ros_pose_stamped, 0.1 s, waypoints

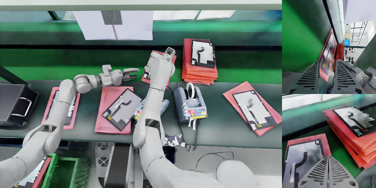R 662 -294 55, 54 -35 -77, -55 -84 1, 0. L 608 -69 58, 46 -82 -36, 17 -31 93, 50. Camera 104 -138 770, 44 4 -90, 3 -100 -3
right_pose: {position: {x: 0.6625, y: -0.2939, z: 0.0551}, orientation: {x: 0.901, y: -0.267, z: 0.327, w: 0.100}}
right_gripper: {position: 0.0000}
left_pose: {position: {x: 0.6078, y: -0.0694, z: 0.0582}, orientation: {x: 0.797, y: 0.205, z: 0.145, w: 0.549}}
left_gripper: {position: 0.0497}

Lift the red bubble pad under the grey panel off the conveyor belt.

right_pose: {position: {x: 0.6673, y: -0.2958, z: 0.0498}, orientation: {x: 0.901, y: -0.263, z: 0.329, w: 0.100}}
left_pose: {position: {x: 0.6119, y: -0.0743, z: 0.0519}, orientation: {x: 0.798, y: 0.205, z: 0.144, w: 0.548}}
left_gripper: {position: 0.0493}
